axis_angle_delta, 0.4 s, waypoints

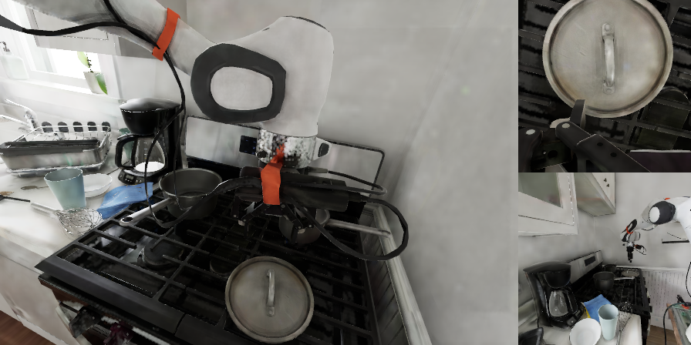R 424 -515 188, 0 0 -100, -36 93 0, 87. Camera 123 -601 480, 83 34 -44, 42 -90 11

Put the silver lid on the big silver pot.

position: 0.1 0.0 -0.1; rotation: 0.03 0.36 0.93 0.1; gripper: 8.4
